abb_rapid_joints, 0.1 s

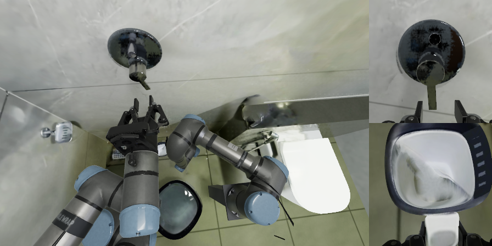R joints -40 -190 -90 24 101 -39, 393 40 108, 1 31 -95, 100 -1 0, 38. L joints -119 -62 -139 7 119 -17, 364 91 1075, 98 0 -21, 4 -98 17, 43. Camera 142 11 1489, 33 -8 -94, -10 -99 5
T_ROB_R: MoveAbsJ [-40.0,-190.0,-89.6,23.6,101.2,-38.6], vmax, fine, tool0;
T_ROB_R: g_MoveTo 37.9;
T_ROB_L: MoveAbsJ [-119.4,-62.4,-138.9,7.3,119.2,-17.3], vmax, fine, tool0;
T_ROB_L: g_MoveTo 43.1;

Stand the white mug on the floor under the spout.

T_ROB_R: MoveAbsJ [-40.0,-190.1,-89.4,23.4,101.2,-38.7], vmax, fine, tool0;
T_ROB_R: g_MoveTo 0.0;
T_ROB_L: g_MoveTo 42.9;
